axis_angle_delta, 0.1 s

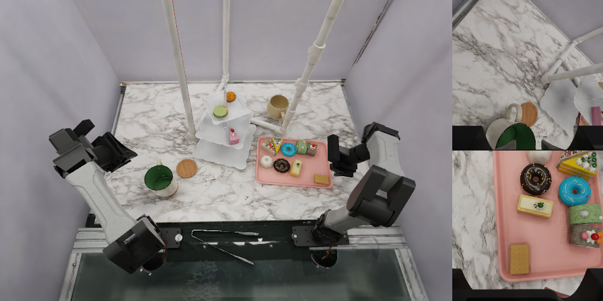R 228 -387 97, 12 41 -90, 98 -17 5, 46. L 210 344 243, 68 -23 -69, 31 -77 56, 32. Camera -167 42 961, 49 -1 -87, -1 -100 0

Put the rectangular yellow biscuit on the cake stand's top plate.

right position: -1.0 0.3 -1.6; rotation: -0.22 0.90 0.37 2.3; gripper: 4.6
left position: 0.0 0.0 0.0; rotation: 0.49 -0.74 -0.45 0.1; gripper: 3.2
